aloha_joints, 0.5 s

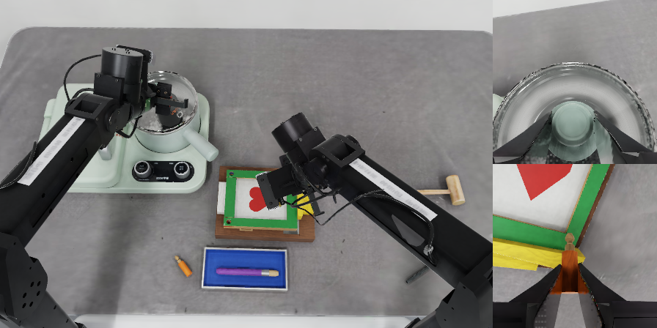R joints 35 97 79 -51 9 -76, 342 -107 120, 35 3 -94, 88 34 34, 13. L joints -15 101 86 -26 -2 -3, 494 182 185, 71 -15 -69, -20 -98 1, 30. Camera 8 12 849, 44 -2 -90, 1 -100 3
[-0.267, 1.767, 1.495, -0.454, -0.028, -0.044, 0.35, 0.613, 1.685, 1.383, -0.898, 0.155, -1.328, 0.15]

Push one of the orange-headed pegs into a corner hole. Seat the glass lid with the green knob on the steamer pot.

[-0.272, 1.751, 1.495, -0.436, -0.026, -0.042, 0.00, 0.817, 1.942, 1.677, -1.054, 0.440, -1.434, 0.00]
